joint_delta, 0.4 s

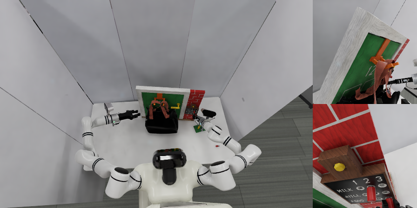R joints 19 76 -124 -101 -152 -45 -107, 463 -267 159, 68 12 -72, -16 -94 -31, 12. L joints -31 -78 96 46 48 82 -117, 438 173 324, 32 -90 -30, -78 -43 45, 36. Camera -85 50 1371, 49 -1 -87, -6 -100 -2

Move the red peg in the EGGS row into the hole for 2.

R516517510488496441528488
